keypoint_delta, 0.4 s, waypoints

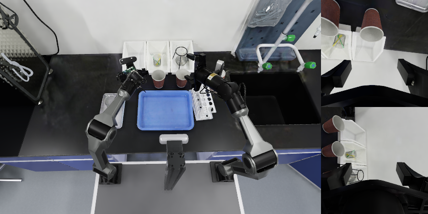R 123 631 526, -56 33 76, 4 -91 42, 85. L -157 797 620, -19 70 69, -96 0 -26, 85. Camera 1047, 0 89 46, 100 0 0

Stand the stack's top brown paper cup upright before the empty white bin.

R500500500500504498500496502 L503501502498498502507497503
